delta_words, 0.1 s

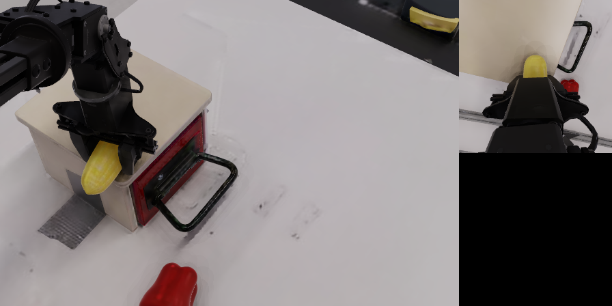R -115 493 364, 1 100 -1, 94 -1 -35, 29. Camera 615, 0 80 59, 100 0 0

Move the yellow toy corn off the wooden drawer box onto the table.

R right 11 up 26 away 3 tipaway 1 close 12
